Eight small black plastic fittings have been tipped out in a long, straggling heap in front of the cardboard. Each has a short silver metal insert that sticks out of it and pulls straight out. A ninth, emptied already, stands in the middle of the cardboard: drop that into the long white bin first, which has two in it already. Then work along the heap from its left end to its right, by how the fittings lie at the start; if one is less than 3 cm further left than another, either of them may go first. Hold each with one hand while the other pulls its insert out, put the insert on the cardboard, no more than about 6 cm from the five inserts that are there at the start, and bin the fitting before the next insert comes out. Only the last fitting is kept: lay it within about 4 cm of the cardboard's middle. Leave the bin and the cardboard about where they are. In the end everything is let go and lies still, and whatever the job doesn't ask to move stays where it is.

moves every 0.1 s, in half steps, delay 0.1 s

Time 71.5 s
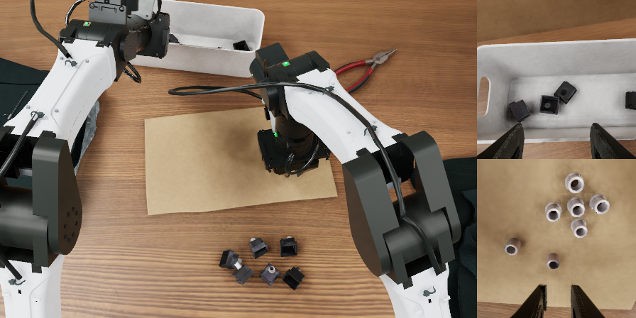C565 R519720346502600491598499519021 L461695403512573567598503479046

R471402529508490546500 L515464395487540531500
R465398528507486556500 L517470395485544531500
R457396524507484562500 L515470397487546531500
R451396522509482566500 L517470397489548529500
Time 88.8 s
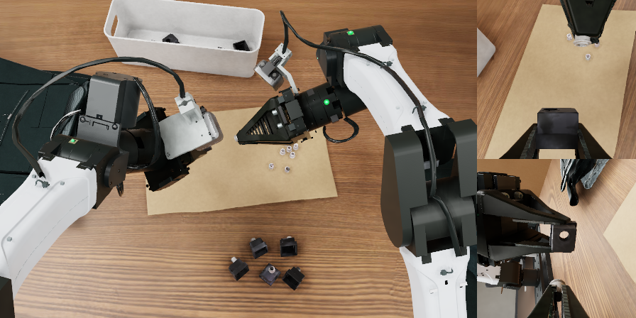C565 R498688347407528475519592535007 L482692348558571540538521410025

R527550529500504448494 L466494588486450499490
R527546531497506442494 L464496590486444497490
R527546531497510438494 L462494592488442497490
R525540531499512438494 L460496594488440495490
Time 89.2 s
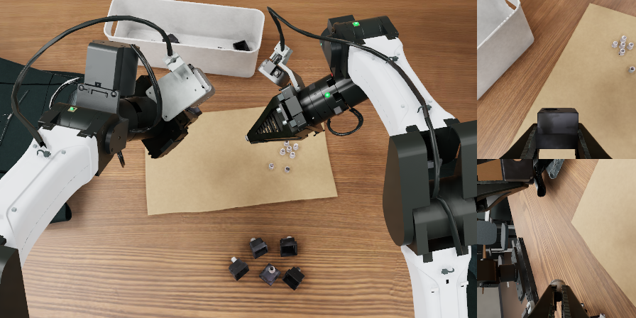C565 R503694350417551476541584535007 L478689363547573550560515421025

R523542531501514436494 L458498594490438492490
R517536529503514436494 L458500594492438492490
R511534530505514438494 L458504592494438490490
R511534530507516438494 L458504594496438490490
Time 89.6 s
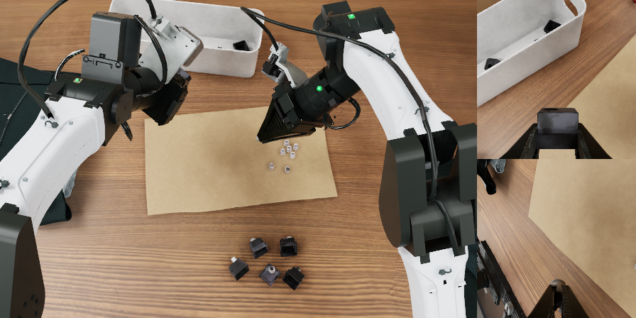C565 R506699352432570479563571532007 L474688374536573558578511438025

R513538529509518438494 L458506594499438488490
R515540529509518438494 L456506594501438486490
R515538529511520437494 L456508594503444486490
R513540529513520439494 L454510594505448488490
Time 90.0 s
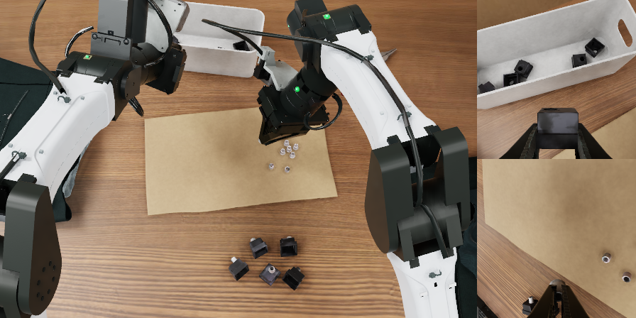C565 R507704354456589485584546529007 L470689389523571566593504464025

R515550525513522437494 L456514594506458490490
R515552527515522437494 L458516592504466492490
R515554527515522441494 L460522590502478496490
R515558527513522445494 L460530584500486500490
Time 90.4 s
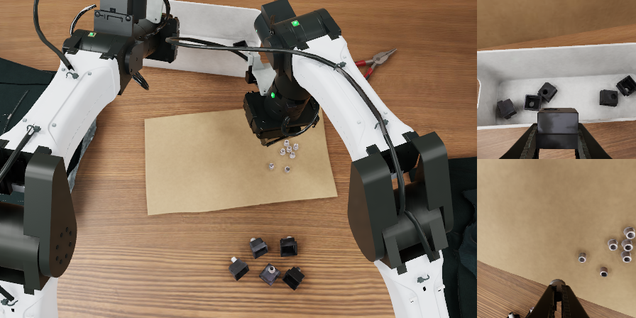C565 R508707355477597491593524526007 L466690401516568571598500479026

R515552523510518457494 L471526559500492502490
R513552521509514470494 L476534547500494502490
R511546520507512478494 L482536543
R507546516505508482494 L482538545
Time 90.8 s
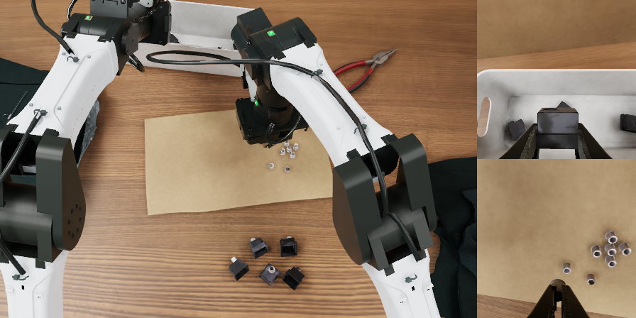C565 R509711357493600497597508521007 L462693410513568572599499483026

R506546506501506484494 L484534533
R504556502499504486494 L485536523
R504564498495504488494 L489532519
R506566494493504488494 L491532518
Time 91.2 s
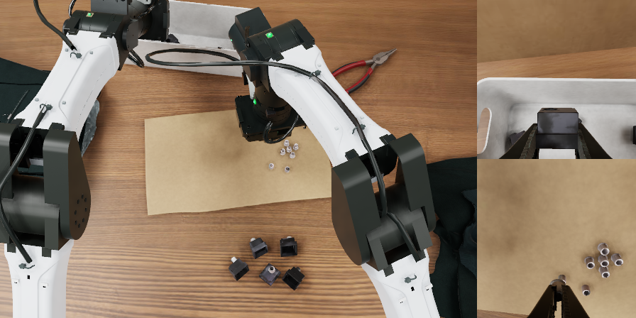C565 R509712359495600501598505520007 L460696414512568572599499484026

R504566494493504488494 L489534521
R506566494493504488494 L489526519
R506566494493502488494 L491520516
R506566492493502488494 L493512514
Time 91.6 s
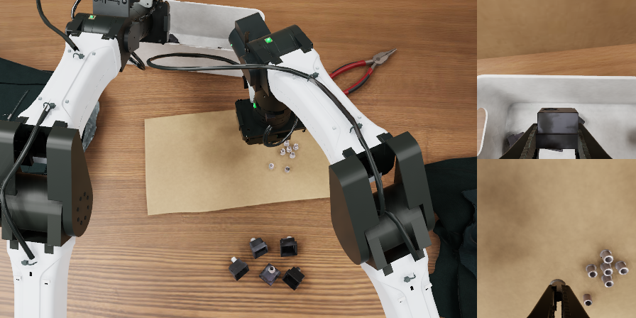C565 R509716359495600501598505519007 L460699415512569572599499485026

R506562492493502488494 L493510514
R506558492493502488494 L493512512
R504552494495502488494 L493512512
R504548494495502488494 L492512508
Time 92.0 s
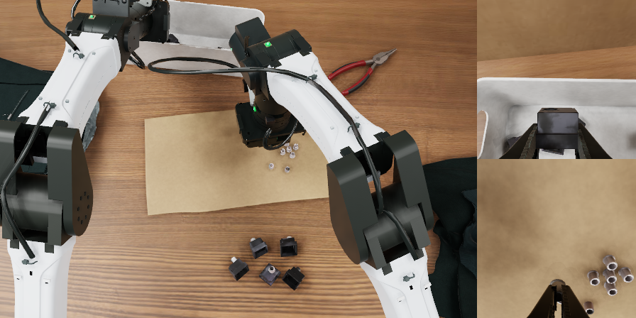C565 R509718359495600501598505519007 L460699416512568572599499485026

R506548492493502488494 L494510506
R506546492493502488494 L498504504
R506546492493502488494
R504538494496502490494
